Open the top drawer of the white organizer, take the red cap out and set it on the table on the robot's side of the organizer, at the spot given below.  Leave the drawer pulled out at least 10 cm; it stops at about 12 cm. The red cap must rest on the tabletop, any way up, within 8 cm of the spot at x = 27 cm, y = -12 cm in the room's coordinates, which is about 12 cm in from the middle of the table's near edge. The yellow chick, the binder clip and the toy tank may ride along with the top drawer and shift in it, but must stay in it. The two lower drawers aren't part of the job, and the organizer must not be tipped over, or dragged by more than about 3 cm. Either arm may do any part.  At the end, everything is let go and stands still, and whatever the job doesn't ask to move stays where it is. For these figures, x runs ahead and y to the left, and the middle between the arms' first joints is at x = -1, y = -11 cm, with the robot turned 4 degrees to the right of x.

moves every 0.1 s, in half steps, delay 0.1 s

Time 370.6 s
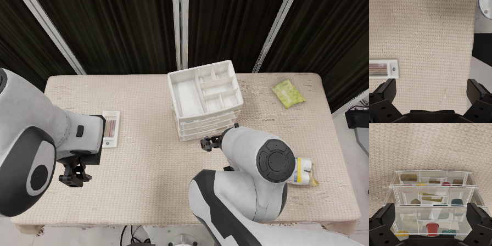C567 R526669312488588545403500474085e552548198 L440640286502600500499500400085e437556168

hold
hold
hold
hold
R494514510503500501460
R489528522503502501460
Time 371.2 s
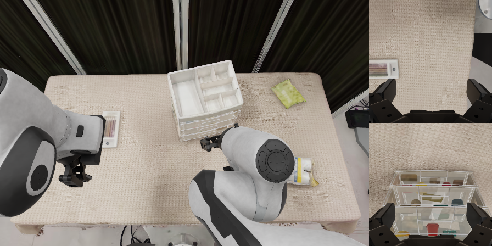C567 R526669312489588546403501474082e552548201 L440640286502600500499500400085e437556168

R482550535504502503460
R481558537502502504460
R480556538502502504464
R482542535499500507474
R487528530502502504483
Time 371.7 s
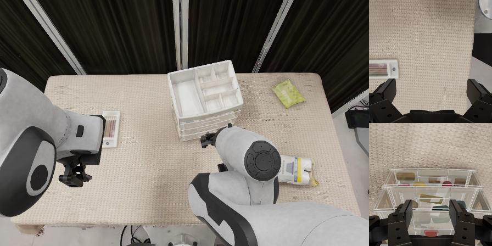C567 R523677317488587548403501475036e552549213 L440640286502600500499500400085e437556168

R487522532501504502492
R487518532e477512537
R487518532e467512531
R487518530500500491500e460512526
R487518530500500491500e457512521
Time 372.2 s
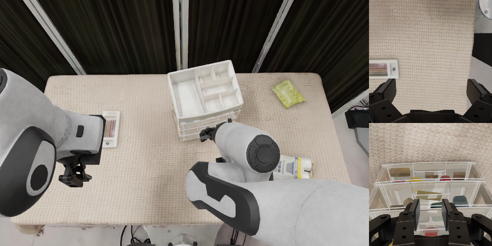C567 R522679322485586549403496476028e555550221 L440640286502600500499500400085e437556168

R491514530499500489500e458510515
R493512529499500489500e463508511
R497508524500500491500e469506505
R498506517500498491500
R498504510499498494500e488500495
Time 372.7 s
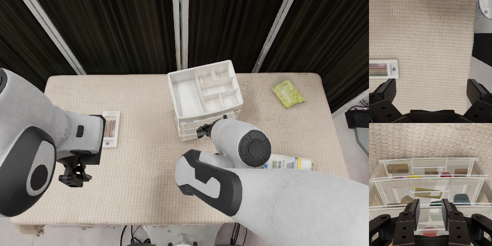C567 R521680326487586550403499477028e550552224 L440640286502600500499500400085e437556168

R496502502e499498494
R499504498e506496494
R503506489
R506508486494502501500
R503506485494502501500
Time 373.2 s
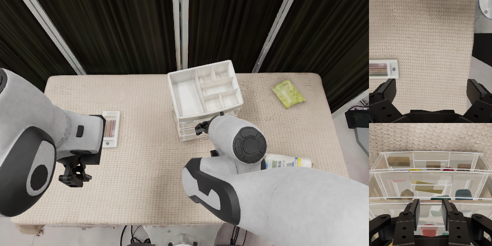C567 R520680328488585551403501476028e548552224 L440640286502600500499500400085e437556168

R501502488
R498498492
R498496496
R499496498
R501496497
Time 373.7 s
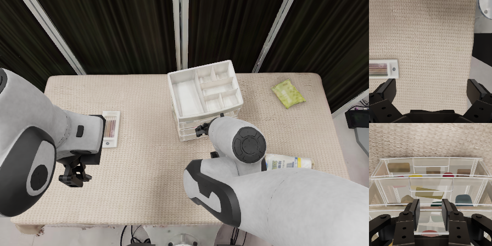C567 R520681326489586549403501477028e548552224 L440640286502600500499500400085e437556168

R501496497
R502496499
R502496499
hold
hold
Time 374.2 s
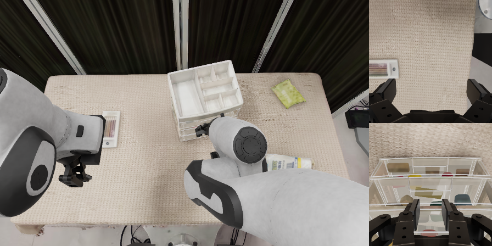C567 R520681326488586549403500477028e548552224 L440640286502600500499500400085e437556168

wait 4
R497500504
R497500506
R496500509
R497500511
R498498513
R498498513
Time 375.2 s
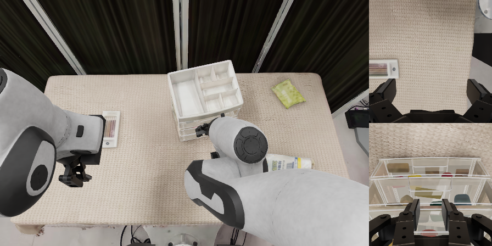C567 R520681326488587549403500476028e549552224 L440640286502600500499500400085e437556168

R497498511
R497498511
R496500509
R496500509
R498502508
R500504504
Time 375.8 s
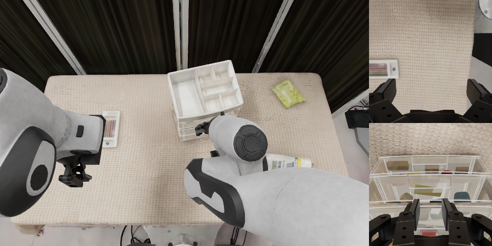C567 R520680327488586549403500476028e549552224 L440640286502600500499500400085e437556168

R502504504
R502506504
R501506502
R501504502
hold
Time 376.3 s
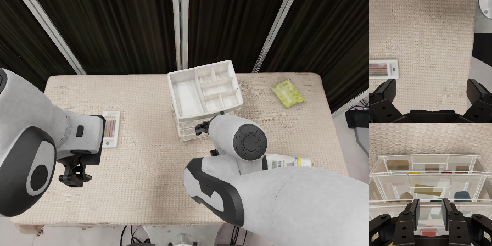C567 R520680327488587549403500476028e549552224 L440640286502600500499500400085e437556168

hold
hold
hold
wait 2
R500500500500500500526
R500500500500500500526
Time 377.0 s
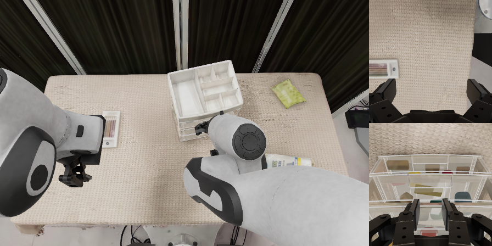C567 R520680327488587549403500476031e548552224 L440640286502600500499500400085e437556168

R500500500500500500523
R500500500500500500514
R500500500500500500506
hold
R498496501
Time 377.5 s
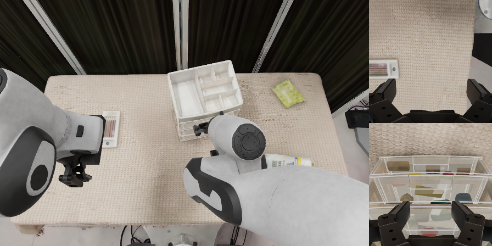C567 R520681327489587548403501476053e548552224 L440640286502600500499500400085e437556168

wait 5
R503498489
R505498479
R511498453496500500500
R517496430493500499500
R522502409495498503500
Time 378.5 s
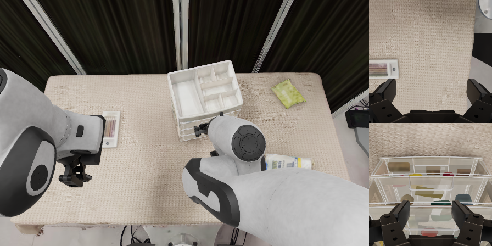C567 R520681326489587548403501476053e547552223 L440640286502600500499500400085e437556168

R519496422490500498500e457492416
R522496413487498498500e440496392
R523494408485500497500e412504361
R526492400484500495500e388514324
R527492397481500494500e367524299
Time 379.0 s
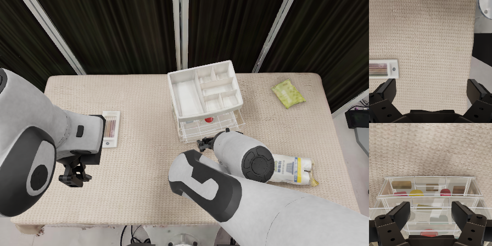C567 R523681314488587547403499476053e550550217 L440640286502600500499500400085e437556168

R531490388480500493500e348534271
R532490390481500490500e330542260
R531490397480500488500e316550254
R530492411482500487500e305556259
R532494424484500486500e298564268
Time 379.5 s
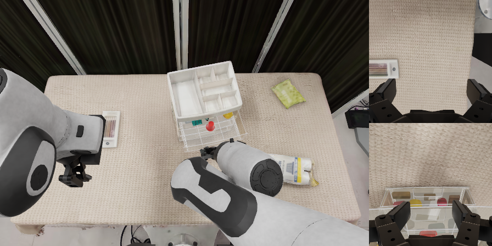C567 R523681306485588544403495476053e553549211 L440640286502600500499500400085e437556168

R539498434486500482490e292570278
R553510438488502477490e290576295
R566528437488504473492e294582320
R579546440488504470500e310584352
R583554447488506473500e338580387
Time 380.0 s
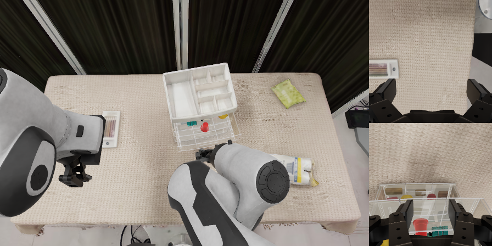C567 R518675300481589541404491473043e542551191 L440640286502600500499500400085e437556168

R500500500500500500500
R500500500500500500500
R486490508
R497504499
R504508498
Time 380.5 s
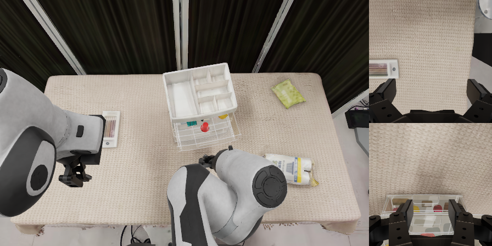C567 R521677298484590540404494474043e530557182 L440640286502600500499500400085e437556168

R506506499e541474535
R504504500e543474534
R504506498
R504512495
R504510495
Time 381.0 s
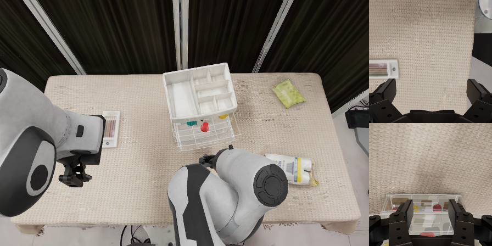C567 R521677298483591539404493474043e533555184 L440640286502600500499500400085e437556168

R504504498
hold
hold
R502496499
hold
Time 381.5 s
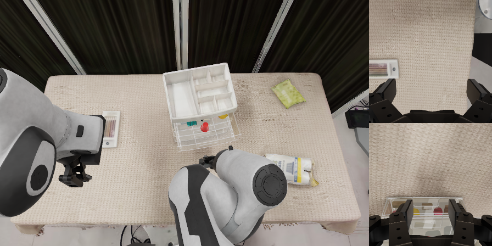C567 R521678298484591539404494474043e535554186 L440640286502600500499500400085e437556168

hold
R503498501
hold
R502484499496502497500
R502470499493502495500
R500440496484504491500
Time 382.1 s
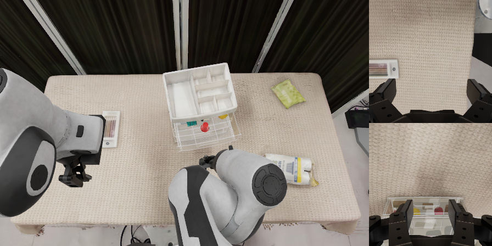C567 R521678298485591538403494475043e534554185 L440640286502600500499500400085e437556168

R498416492478506489500
R497392499474508485500
R499382507469510480500
R496412539467508481500
R489448569467508486500
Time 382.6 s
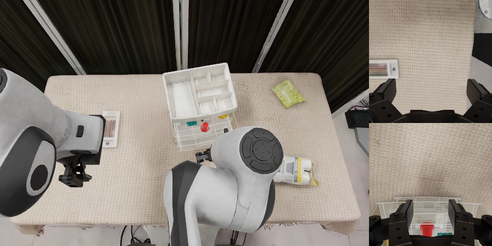C567 R520663297494597524402499478043e527561174 L440640286502600500499500400085e437556168

R485486583468504492500
R478512587470502500500
R473520571473500505500
R471516556478498510500
R472506533485498510500
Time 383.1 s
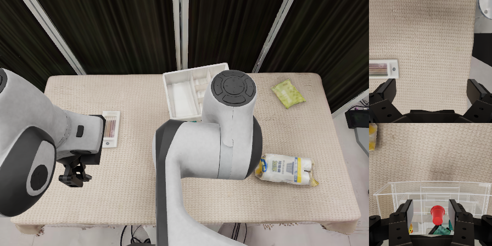C567 R520661311504599510402505481043e522559190 L440640286502600500499500400085e437556168

R475500518489498508500
R480498509492498506500
R484498504493498504500
R488498502493498504500
R490498503493498504500
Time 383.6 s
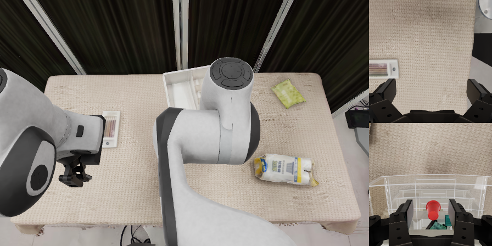C567 R518661313501600508402503481043e524557196 L440640286502600500499500400085e437556168

R493496504495500503500
R496496505
R497498504
hold
hold
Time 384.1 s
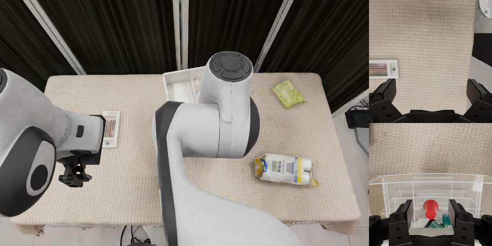C567 R517661313500600505402501481043e524557198 L440640286502600500499500400085e437556168

hold
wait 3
R502516499
R501530497
R502544499
R503552501
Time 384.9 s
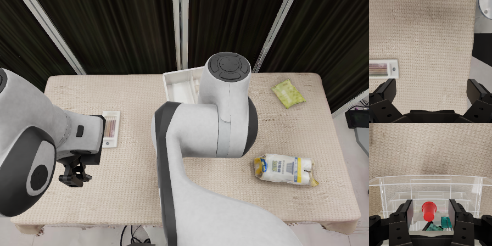C567 R517663312501600504402501480043e524557199 L440640286502600500499500400085e437556168

R505548497
R507540492506500503500
R506526486506500503500
R505516479506500503500
R502510474506500503500
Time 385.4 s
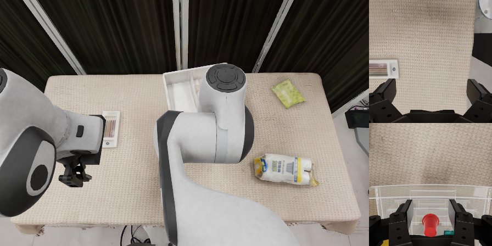C567 R518670310502600503402502480043e524557200 L440640286502600500499500400085e437556168

R504504473507500505500
R507502471508500502500
R512502471508500502500
R513502470509500500500
R516500471509500500500
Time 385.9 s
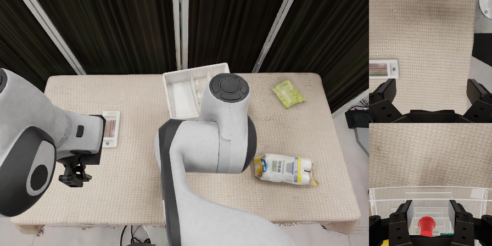C567 R517670305499600502402500481043e525557197 L440640286502600500499500400085e437556168

R515500476509500500500
R514498479509500500500
R513498486509500500500
R511498492509500500500
R512498496509500500500
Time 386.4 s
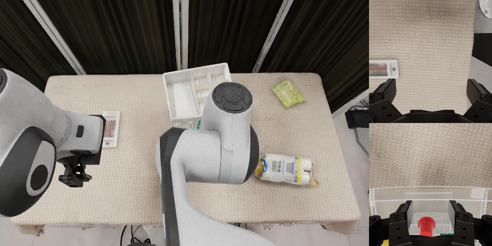C567 R518671301499600502402500481043e525557192 L440640286502600500499500400085e437556168

R511498499507500501500
R509498500507498501500
R509498500507498501500
R507498501506500499500
R504498500
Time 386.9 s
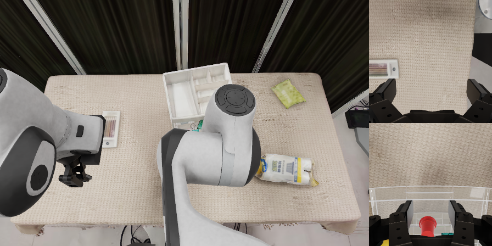C567 R519670301499600504402500480043e524558191 L440640286502600500499500400085e437556168

hold
hold
hold
hold
hold
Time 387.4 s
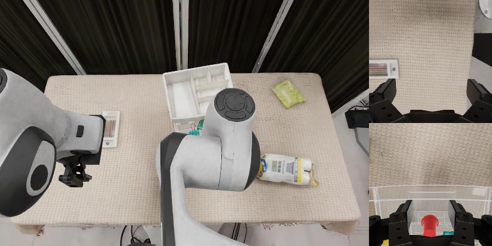C567 R520670301500600506402501481043e523559189 L440640286502600500499500400085e437556168

hold
R498502505498494501500
R497502511498488501500
R498502522498476501500
R496502531497468499500
R494502540497462499500
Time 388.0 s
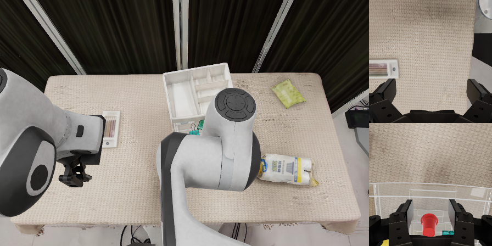C567 R520670302500600507403502474043e523558190 L440640286502600500499500400085e437556168

R490502544496460500500
R486500546494458501500
R484500547494458501500
R485510544495462503500
R483522541495466503500
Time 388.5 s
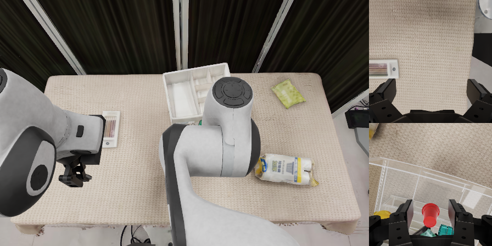C567 R520670308502600506413504451043e527556198 L440640286502600500499500400085e437556168

R485532531497476504500
R485536522497486504500
R486530516497492504500
R489524513497496504500
R489512513
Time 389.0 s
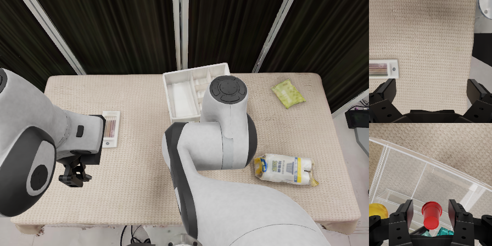C567 R520677311501600504419504442043e531554207 L440640286502600500499500400085e437556168

R490502512
R490496512
R490494512
R490494512
R490494512
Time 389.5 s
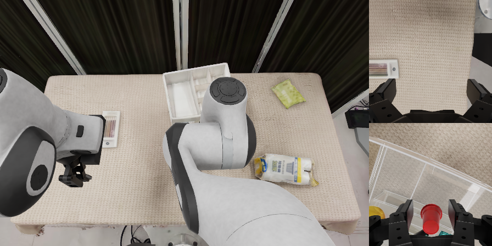C567 R520678311501600504419503442043e531554209 L440640286502600500499500400085e437556168

R490494512
R493494508
R496496505
hold
hold
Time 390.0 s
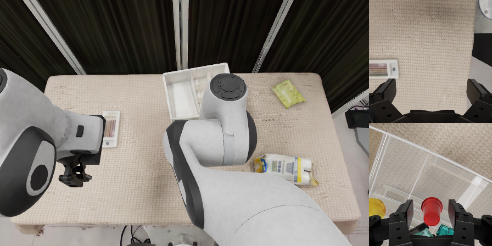C567 R519677313499600504420502440043e533554210 L440640286502600500499500400085e437556168

hold
hold
hold
hold
hold
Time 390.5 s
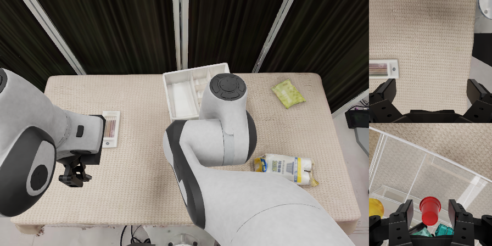C567 R518678312499600504419501441043e534553211 L440640286502600500499500400085e437556168

R502502499501500497460
R502502499501500497460
R504502500501500497460
R504500500501500497469
R504500500502500499476
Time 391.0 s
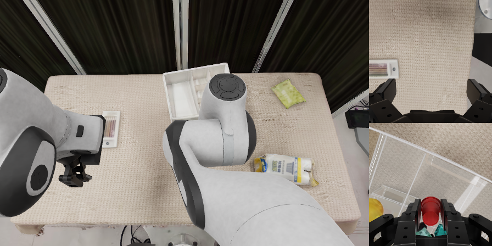C567 R518678312499600504419501441024e534553210 L440640286502600500499500400085e437556168

R504500500502500499476
R503500501500500500476
R502500499
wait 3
R501484497
R501466497
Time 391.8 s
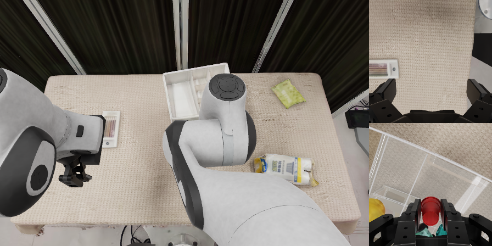C567 R519677313500600504419502441024e533553209 L440640286502600500499500400085e437556168

R500430496
R497402490
R485394467497492499490
R472394447497488499490
R452426401497480499490
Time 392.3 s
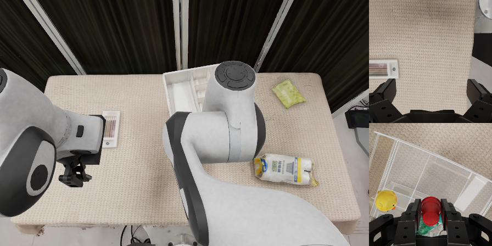C567 R518663311499600505419502441024e533554198 L440640286502600500499500400085e437556168

R438458363499474498490
R435498337498470496490
R442528324500470496490
R459572343500472496490
R473608365498476496490e515526415
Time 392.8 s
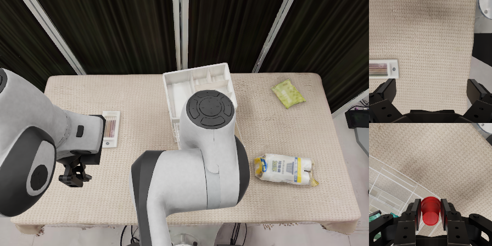C567 R503660286498600504430502428024e530558176 L440640286502600500499500400085e437556168

R488632402498482496490e511504478
R495646432499486498490
R498648458496490502490
R496646471493492504490
R491642482489494506490
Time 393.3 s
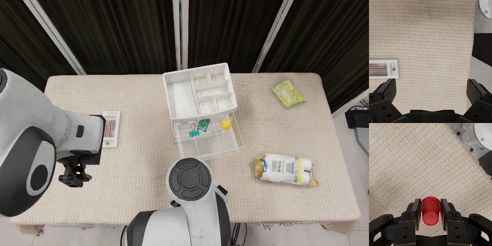C567 R503684273503600509436509424024e529560173 L440640286502600500499500400085e437556168

R484636488489496508490
R476616490487498514490
R471594488488498516490
R464562492491498516490
R461538496492498515490
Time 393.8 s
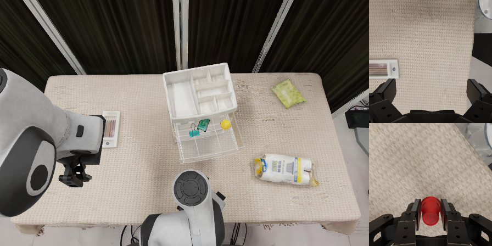C567 R506706272504600506436507423024e523558194 L440640286502600500499500400085e437556168

R461522498495496512490
R462516497497496511490
R463508499498496510490
R469504501499496507490
R470502500498496505490
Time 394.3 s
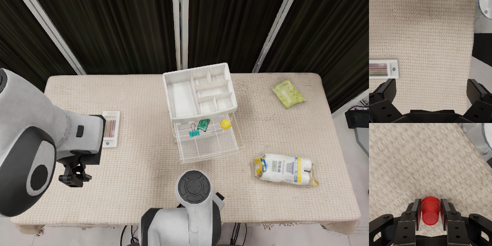C567 R505709271501600505436504423024e521559200 L440640286502600500499500400085e437556168

R472502499498496505490
R472502499498496505490
R472502499498496505490
R472502499498496505490
R472502499498496505490
R472502499498498505534
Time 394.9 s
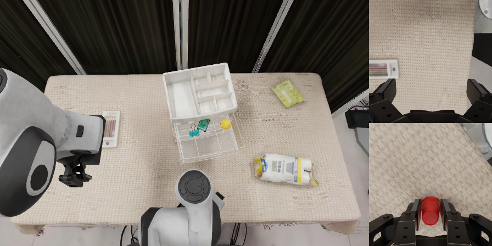C567 R505709272501600505436504423024e521559201 L440640286502600500499500400085e437556168

R473502496498498505534
R473502496498498505534
R472500499498496505526
R477498503498496505518
R485496506499498503509
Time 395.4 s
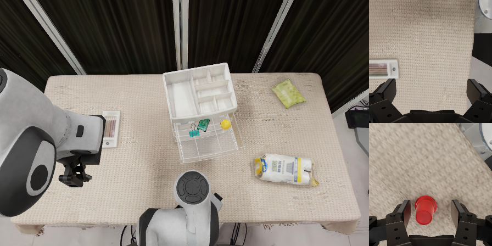C567 R502710271500600504437503422057e521559201 L440640286502600500499500400085e437556168

R493496504
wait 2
R503500496
R503500496
R503500496
R503500496
R503484496
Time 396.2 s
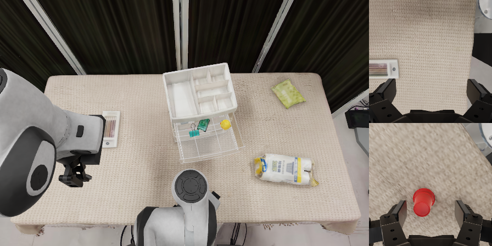C567 R501709272499600504437503422058e522559200 L440640286502600500499500400085e437556168

R501470497
R500440496
R499418489
R499414480
R499418473496504505500e558484410
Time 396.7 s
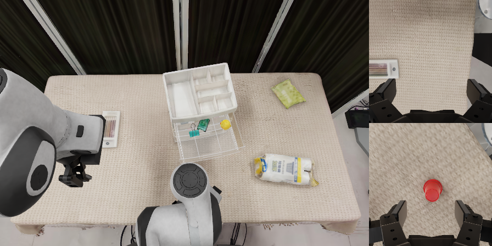C567 R501700275500600506438504421058e526556196 L440640286502600500499500400085e437556168

R502436474e535498413
R508452482
R512472489502502495500
R516488491503504494500
R516498491502504495500
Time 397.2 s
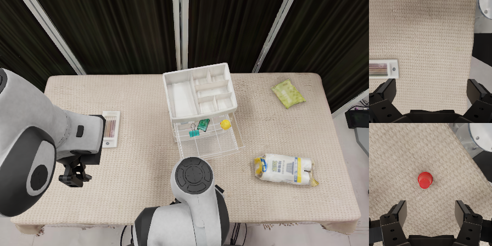C567 R500689273497600503439501421058e533554185 L440640286502600500499500400085e437556168

R513502491500504496500
R512504489500506496500
R512506489
R510506490
R508504494
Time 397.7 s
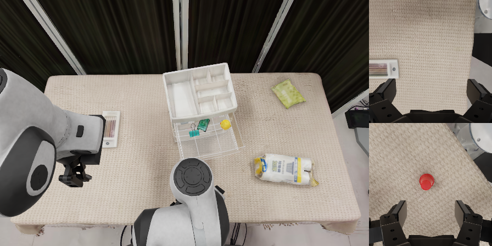C567 R501689272499600504438502422058e533555183 L440640286502600500499500400085e437556168

R504502495
hold
hold
hold
hold
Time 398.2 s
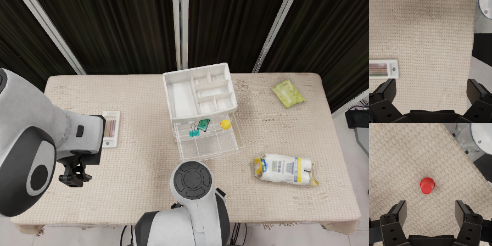C567 R502689271500600504437503423058e532556182 L440640286502600500499500400085e437556168

hold
hold
hold
hold
hold
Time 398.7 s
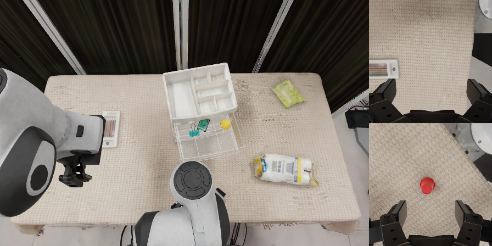C567 R502689271500600504437503423058e532556182 L440640286502600500499500400085e437556168

hold
hold
hold
hold
hold
